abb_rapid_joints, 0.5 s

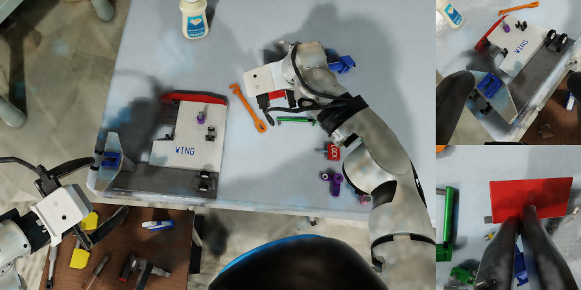R joints -78 -41 47 44 -27 22 70, 407 -212 60, 32 -10 -94, 94 -8 32, 9. L joints -22 57 15 -13 -20 17 -72, 282 156 156, 40 -77 -51, -91 -26 -32, 78. Camera 111 33 661, 33 -11 -94, -32 -95 0
T_ROB_R: MoveAbsJ [-77.9,-40.6,46.8,44.1,-27.4,22.2,69.8], vmax, fine, tool0;
T_ROB_R: g_MoveTo 8.6;
T_ROB_L: MoveAbsJ [-21.8,56.5,14.7,-13.0,-20.2,17.3,-72.3], vmax, fine, tool0;
T_ROB_L: g_MoveTo 77.6;

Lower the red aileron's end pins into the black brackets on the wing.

T_ROB_R: MoveAbsJ [-73.0,-37.0,28.9,18.4,-16.5,46.3,70.0], vmax, fine, tool0;
T_ROB_R: g_MoveTo 0.0;
